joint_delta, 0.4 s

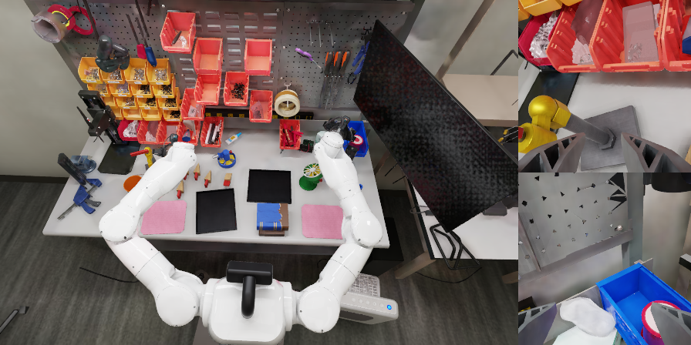R joints 9 -54 7 -60 115 23 -58, 756 -356 281, 82 -38 -42, -46 -88 -11, 66. L joints -33 -40 30 -83 -136 46 68, 609 433 201, 54 53 -66, 28 -85 -45, 25. Camera -113 -34 1198, 54 3 -84, 7 -100 1

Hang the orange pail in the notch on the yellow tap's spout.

R500500500500500500500499 L540541587320536402654501
